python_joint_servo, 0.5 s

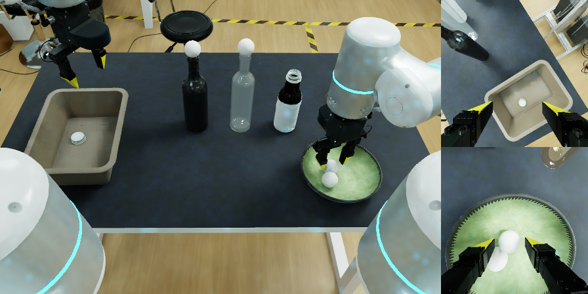R joints -88 81 -17 111 -97 12 101, 635 -289 38, 0 0 -100, 33 -94 0, 52. L joints 84 76 -17 102 95 -21 7, 735 312 252, 0 0 -100, -86 51 0, 81. Camera 44 17 789, 66 -2 -75, -1 -100 1
right.servo_j([-1.541, 1.414, -0.296, 1.934, -1.687, 0.212, 1.768])
right.gripper.move(0.052)
left.servo_j([1.459, 1.324, -0.304, 1.787, 1.665, -0.374, 0.119])
left.gripper.move(0.081)

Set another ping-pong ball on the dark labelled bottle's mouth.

right.servo_j([-1.533, 1.412, -0.302, 1.923, -1.685, 0.215, 1.761])
right.gripper.move(0.033)
left.gripper.move(0.082)
